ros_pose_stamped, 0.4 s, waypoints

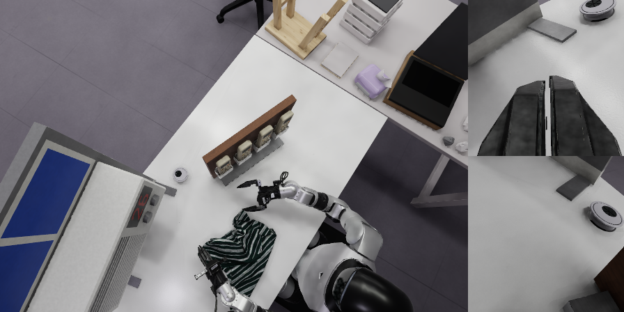R 361 -71 118, 73 64 -25, 68 -65 34, 78. L 392 152 126, 90 -38 -21, -42 -86 -28, 0. Camera 352 8 1089, 12 -19 -97, -85 -53 0
right_pose: {position: {x: 0.3608, y: -0.0706, z: 0.1183}, orientation: {x: -0.677, y: -0.405, z: -0.605, w: 0.109}}
right_gripper: {position: 0.0778}
left_pose: {position: {x: 0.3917, y: 0.1516, z: 0.1259}, orientation: {x: 0.733, y: -0.261, z: 0.627, w: 0.034}}
left_gripper: {position: 0.0000}

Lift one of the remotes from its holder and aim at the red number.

right_pose: {position: {x: 0.3712, y: -0.0759, z: 0.1463}, orientation: {x: -0.712, y: -0.308, z: -0.626, w: 0.078}}
left_pose: {position: {x: 0.3862, y: 0.1340, z: 0.1359}, orientation: {x: 0.731, y: -0.266, z: 0.629, w: 0.000}}
